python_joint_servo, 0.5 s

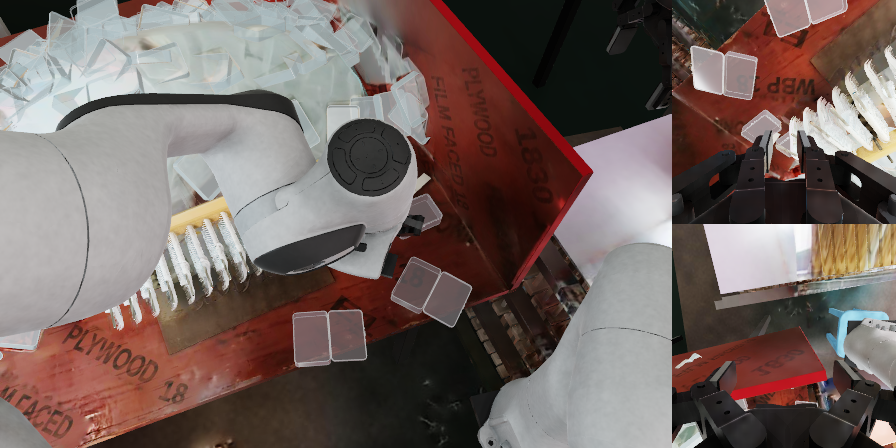R joints 54 -71 -38 -134 -37 71 72, 287 -415 430, -1 1 -100, -100 0 1, 85. L joints -52 -11 -7 -147 24 152 85, 276 -110 224, 34 -15 -93, 48 87 3, 23. Camera -111 29 900, 50 -11 -86, -22 -98 0
right.servo_j([0.946, -1.233, -0.659, -2.331, -0.645, 1.244, 1.248])
right.gripper.move(0.085)
left.servo_j([-0.915, -0.192, -0.118, -2.571, 0.425, 2.659, 1.487])
left.gripper.move(0.023)

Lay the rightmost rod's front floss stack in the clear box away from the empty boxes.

left.servo_j([-0.921, 0.035, -0.042, -2.219, 0.076, 2.295, 1.518])
